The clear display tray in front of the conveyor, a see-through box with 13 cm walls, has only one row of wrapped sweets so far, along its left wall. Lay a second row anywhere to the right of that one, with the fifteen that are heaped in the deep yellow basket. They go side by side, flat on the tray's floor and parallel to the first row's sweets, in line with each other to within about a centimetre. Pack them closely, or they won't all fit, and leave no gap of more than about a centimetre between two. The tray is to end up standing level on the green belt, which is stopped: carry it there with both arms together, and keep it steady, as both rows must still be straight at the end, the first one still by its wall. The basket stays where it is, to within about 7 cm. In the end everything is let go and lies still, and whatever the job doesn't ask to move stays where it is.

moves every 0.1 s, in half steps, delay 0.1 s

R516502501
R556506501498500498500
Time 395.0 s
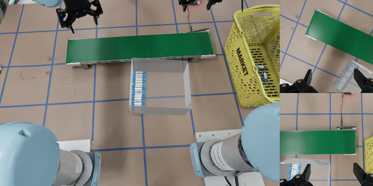C567 R556640399499599516600500507089 L451642379496600498588505548089

R620514498494500496500
R689522490492500496500
R754532471488500493500
R714526471490500495500
R743532449488500495500
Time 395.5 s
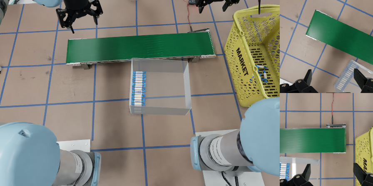C567 R576642398501599513600498507089 L451642379496600498588505548089

R763538422486500497500
R710530431490500499500
R727536406488502501500
R729538384488502503500
R680532401490502501500
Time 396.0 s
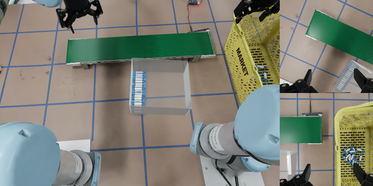C567 R611647389502600506600497507089 L451642379496600498588505548089

R676534385490500503500
R659534380492500504500
R642532383492500506500
R611526402494500504500
R574518432
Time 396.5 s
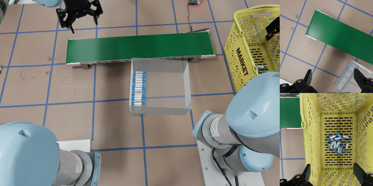C567 R638652372501600501600499506089 L451642379496600498588505548089

R542510458
R521504477
R511502489
R504500494
hold
